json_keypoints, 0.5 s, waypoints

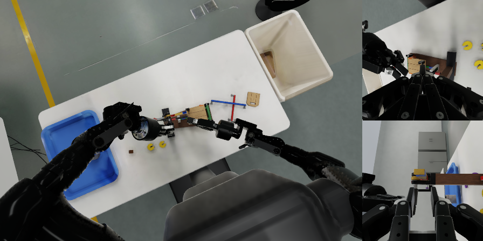R 305 -14 209, 58 82 1, 1 1 -100, 26. L 284 75 237, -20 -47 -86, 10 86 -50, 0. Camera 235 51 926, 11 -4 -99, -33 -94 0
{"right": {"points": [235.3, -112.0, 207.0, 304.3, -14.2, 231.7, 304.8, -13.8, 185.6]}, "left": {"points": [307.6, 131.6, 339.7, 284.6, 83.9, 231.6, 282.5, 66.6, 241.5]}}

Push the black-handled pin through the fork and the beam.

{"right": {"points": [235.6, -112.7, 205.6, 304.7, -14.8, 229.8, 305.0, -14.6, 182.9]}, "left": {"points": [314.5, 131.1, 340.5, 293.0, 82.4, 232.5, 291.0, 65.2, 242.5]}}
